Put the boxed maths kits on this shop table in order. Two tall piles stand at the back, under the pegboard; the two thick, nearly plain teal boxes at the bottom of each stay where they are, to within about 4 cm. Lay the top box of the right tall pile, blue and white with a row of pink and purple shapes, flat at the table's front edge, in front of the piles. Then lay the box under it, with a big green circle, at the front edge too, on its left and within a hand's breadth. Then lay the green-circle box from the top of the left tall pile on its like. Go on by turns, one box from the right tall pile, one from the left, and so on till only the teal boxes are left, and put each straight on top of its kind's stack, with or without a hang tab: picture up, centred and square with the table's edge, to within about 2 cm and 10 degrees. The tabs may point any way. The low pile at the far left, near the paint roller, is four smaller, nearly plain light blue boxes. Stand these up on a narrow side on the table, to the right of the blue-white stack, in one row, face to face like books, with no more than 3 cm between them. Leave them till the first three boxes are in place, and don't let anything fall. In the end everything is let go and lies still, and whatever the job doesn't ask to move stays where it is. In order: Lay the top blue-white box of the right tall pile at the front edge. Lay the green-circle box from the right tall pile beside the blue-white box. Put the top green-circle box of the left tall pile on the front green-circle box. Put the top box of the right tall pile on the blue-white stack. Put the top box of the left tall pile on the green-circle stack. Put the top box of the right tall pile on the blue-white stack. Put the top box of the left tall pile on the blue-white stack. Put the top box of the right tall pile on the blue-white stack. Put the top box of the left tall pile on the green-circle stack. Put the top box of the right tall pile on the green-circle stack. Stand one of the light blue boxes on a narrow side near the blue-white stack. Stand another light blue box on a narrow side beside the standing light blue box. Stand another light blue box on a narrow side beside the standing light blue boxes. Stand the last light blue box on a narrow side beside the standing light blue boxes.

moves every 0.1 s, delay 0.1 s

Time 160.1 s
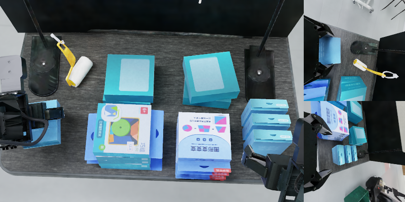C565 R565697315501573569599510489106e624631220 L435712341503591542599492511085e407638245

R485488502498508513500 L519476500500490489490
R487488502499506510500 L515479503501493491490
R489488502498507509500 L515481501500493492490
R485486503497509513500 L521477500500490489490
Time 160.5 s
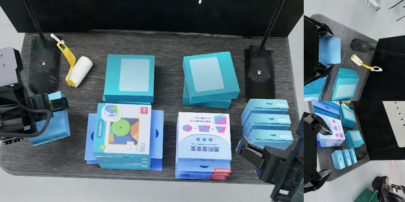C565 R560693315497574567595524478106e622633220 L441704341509590542596480522085e408640243

R487488504499506510500 L518482502501492491490
R488489503499506510500 L517484501500492491490
R485487502498509513500 L523478500500490489490
R488489502499507510500 L519483501501493492490
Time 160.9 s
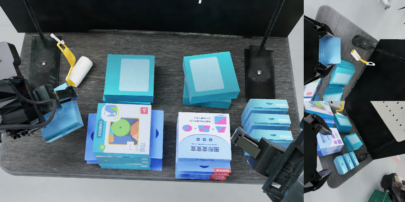C565 R554688316492575565586538467106e620637220 L449696341516589544588467534085e412644241

R488489502499506510500 L521485500500492491490
R485487503498509513500 L526482500499489489490
R488489502498507510500 L522486500500493491490
R488489501498506510500 L522487500501493491490
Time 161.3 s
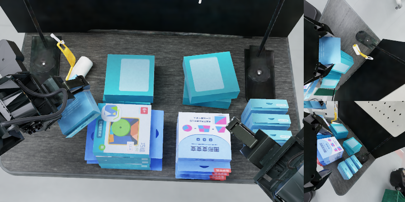C565 R549683317487575565575550457106e616641219 L459689341522586546578456545085e417648239

R485486503498509513500 L526484501500489489490
R487489502499506510500e485513497 L525488499500493491490
R488489502498506510500 L525489500500493491490
R486487503497509513500 L528487501500489489490
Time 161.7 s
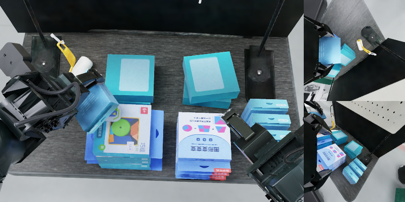C565 R544678318481574564562560449106e610645218 L468683341527583549566447554085e424652237

R487488502499507510500 L525490499500493491490
R488489501499507510500 L525493499500493491490e510505496
R485486503498509513500 L530491501500489489490e513505496
R487489502498506510500 L529494498500494492490
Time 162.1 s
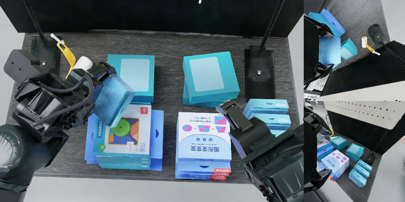C565 R538673319477573565545567441106e604650218 L478679342531579553549439562085e432656235

R488489502498506510500 L529496498500494491490
R486486503498509513500 L531496500500490489490e517505496
R487489502498506510500 L528497498500493491490e506502499
R488490502498506509500 L528500498500494492490
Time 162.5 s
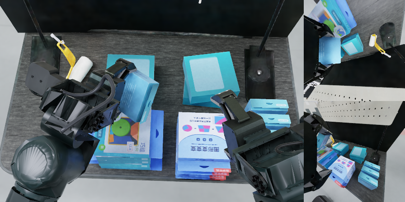C565 R532668320472571565527571435106e595655218 L490677342535574557532433567085e439658233

R486486504498509513500 L532500500500490489490
R488488502499507510500 L529502497499493491490
R488489502498507510500 L527506497499493491490e508501500
R484487502497509513500 L529509500500490489490e510500500
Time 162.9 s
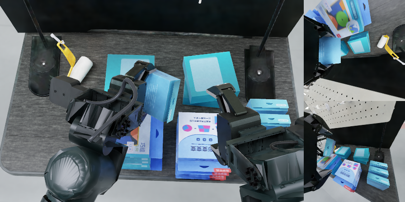C565 R527664321468568566509572431106e587658218 L501677341538569561514430570085e447659231

R487489501499506510500 L527509497500495494490
R490502507500502504500e500499510 L517501494
R493513513e505496514 L509495494e493498505
R493514514 L509493494e488497508
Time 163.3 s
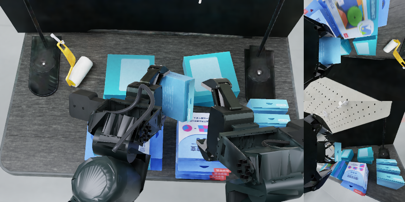C565 R523662323465565567496571429106e581659220 L509679340539567564504430571085e450659231

R494511511 L507493496
R496506506 L504496498
R496505505e505497508 L503497498e488496509
R496505506e506496510 L503497498e485495512
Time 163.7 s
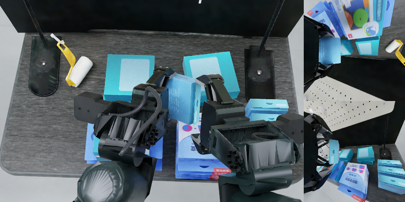C565 R521666327466565567496571429106e581659223 L511678338539567564504430571085e447658233

R497505506 L503495499
R497505505 L503496499
R497506505 L502497499
R497503503 L501498499e489495510
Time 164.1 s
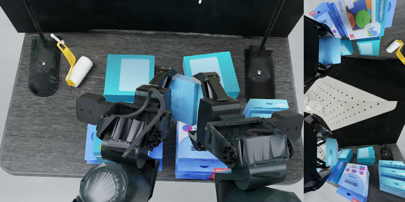C565 R520668329466565567496571429106e582658226 L512677338539567564504430571085e444657236

R498502502500499499481e506497507 L502498499e487494512
R498502502500499500481e507496508 L500497501
R499502503500500500470 L501497501
R499502502500500500481
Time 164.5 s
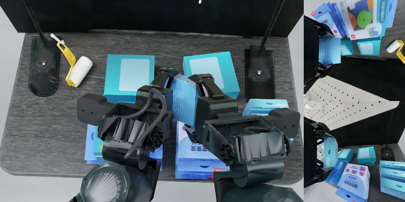C565 R519669330465566567497571429088e583657227 L513676337539567564504430571085e441656239

R499502501500500499487 Le493496506
R500502500500500499487 Le494497506
R500501500500501500487 L501498500
hold
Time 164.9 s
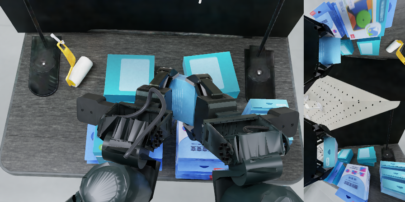C565 R519669331465565567497571429085e583657228 L513676337538567564504430571085e440655240

R500502500
hold
hold
hold
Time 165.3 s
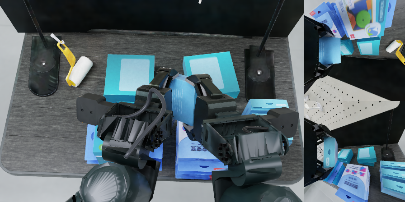C565 R519669331466566567496571429085e583657228 L513676337538567564504430571085e440655240

hold
hold
L501499499500500499522
L501498499500500499522
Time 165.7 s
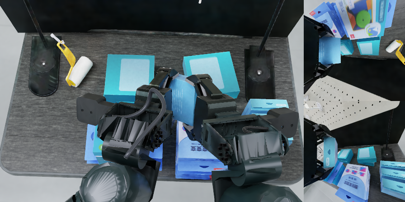C565 R519669331466566567496571429085e583657228 L513676337539567564504430571087e439655240

L498499498500500500517
R499498500 L494501498499499501505e491496505
R511498495500494495490e521493503 L489492489e484496502
R522499490500489490490e537487502 L485480482
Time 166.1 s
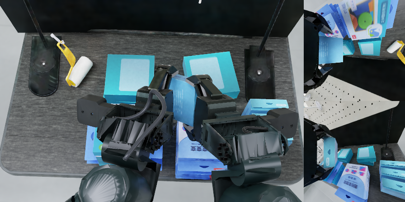C565 R519670330465567566499570429085e584657228 L513674335539567563504430571106e438655240

R518497496501494493490 L490487488
R514497496501494494490 L481496492
R518498492500491492490 L468497490
R523498494500492491490 L465496492
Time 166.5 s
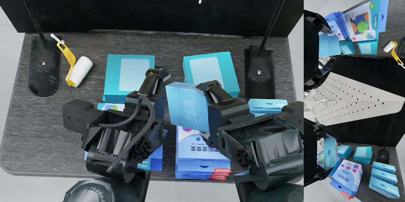C565 R526671326466571561516569429085e595653228 L507668330540566564504429571106e431654238

R521497494501491491490 L466496491
R522499492500490491490 L464496490
R522499493500492491490 L465496491
R522499493501492491490 L465497491
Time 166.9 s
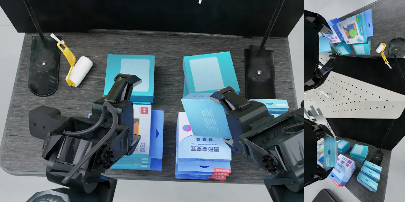C565 R535671323467576556534565432085e607646227 L494666326540566564504430571106e419652232

R522500492500490491490 L463497490
R522500493500491491490 L464498491
R524501492501490490490 L479500496
R528503489500487488490 L491502500
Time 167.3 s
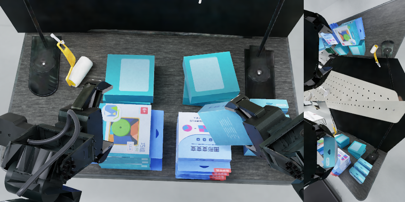C565 R544672319470581551552559438085e616638226 L483664322540566564504430571106e410648226

R532505488500487486490 L497502501
R531506489500487486490e520476494 L496502501
R529510489500487486490e516479495 L496502501
R530513490500487487490 L496502501
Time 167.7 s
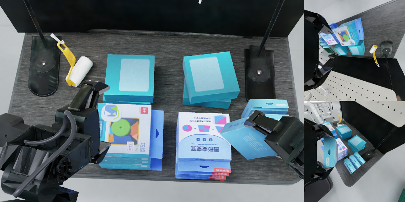C565 R556675313477586546574546451085e625628224 L482664322539566564504430571106e409648225

R528518490499486487490 L498501500
R526521491499487486490
R520525494499487486490
R515528496499487486490
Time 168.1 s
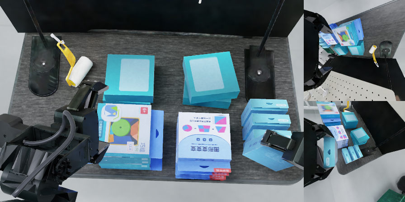C565 R567683309486590541590529467085e629622223 L481664322539566564504430571106e409648225

R508531499499487487490
R502532502499486487490
R497531505499486487490
R494530507499487487490
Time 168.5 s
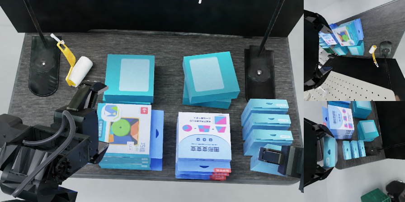C565 R570696309497592538599509486085e626625228 L481664322539567564504430571106e409648225

R496526508499493493490
R499521509
R502515508
R500511506
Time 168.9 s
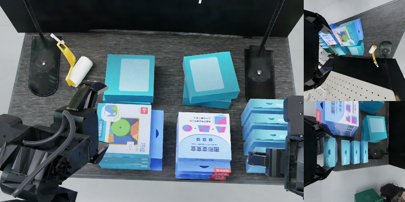C565 R568707312502593538600500495085e620631233 L481664322539567564504430571106e409648225

R501508503
R501505501
R500503500
R500503500
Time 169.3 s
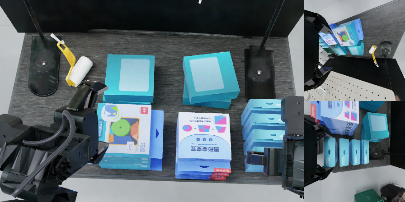C565 R568709313502593538600500495085e619632234 L481664322539567564504430571106e409648225

R500502500500500500517
R500501499500500500517
R500500499500500500519
R500498499500500500509
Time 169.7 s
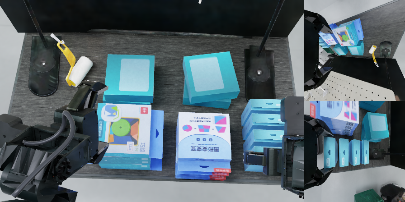C565 R568710313502593538600500495100e619632234 L481664322539567564504430571106e409648225

R501492497
R501487495
R500486493508500500500
R499488490516500499500
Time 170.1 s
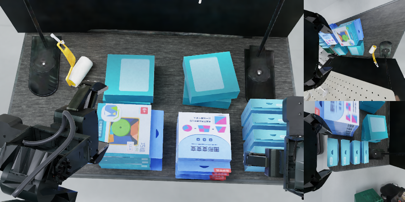C565 R569706312502592540600500495106e621631232 L481664322539567564504430571106e409648225

R497492482516499499500e513497465
R496492482516499500500
R498491484516499500500
R498492483516499500500
